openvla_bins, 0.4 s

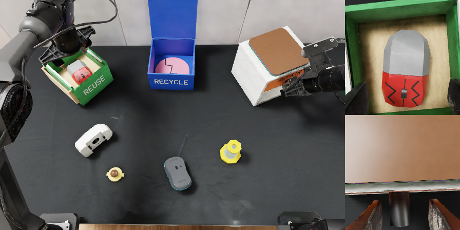R 342 -86 718, -16 -3 99, 93 -35 14, 40. L -295 -171 747, -21 24 95, 71 -63 31, 67. Camera 718, -3 -44 -90

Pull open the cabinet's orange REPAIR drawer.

128 128 127 128 128 128 103 128 128 128 128 128 128 172
